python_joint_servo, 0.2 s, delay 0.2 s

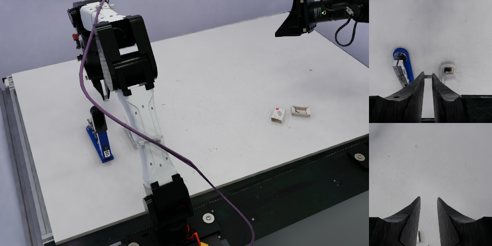R joints 4 70 49 -4 -32 3, 354 -188 213, 72 59 -36, 52 -81 -27, 25. L joints 2 127 115 -67 1 1, 441 320 92, 18 -1 -98, 1 -100 1, 10. Camera -425 479 755, 67 -31 -67, -42 -91 0
right.servo_j([0.065, 1.224, 0.861, -0.073, -0.563, 0.051])
right.gripper.move(0.025)
left.servo_j([0.041, 2.220, 2.004, -1.172, 0.017, 0.017])
left.gripper.move(0.010)

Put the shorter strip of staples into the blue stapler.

right.gripper.move(0.026)
left.servo_j([0.158, 2.419, 2.248, -1.455, -0.001, 0.103])
left.gripper.move(0.007)
